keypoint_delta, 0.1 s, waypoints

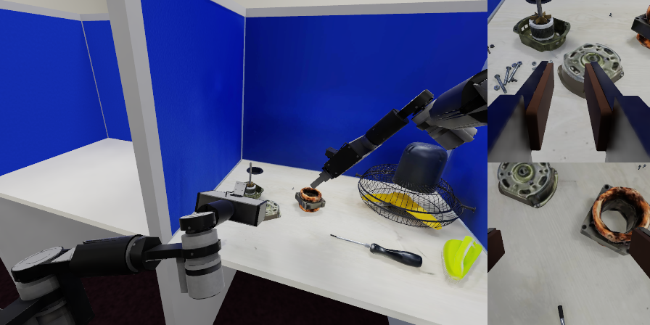R 235 318 589, -39 83 40, 71 0 70, 74. L 17 365 543, 29 44 85, 95 0 -32, 17. Base. Camera 478, 1 42 91, 100 -3 0

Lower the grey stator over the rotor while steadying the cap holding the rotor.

R501500499499499500499500500 L500500500496501502504501499 B504498502
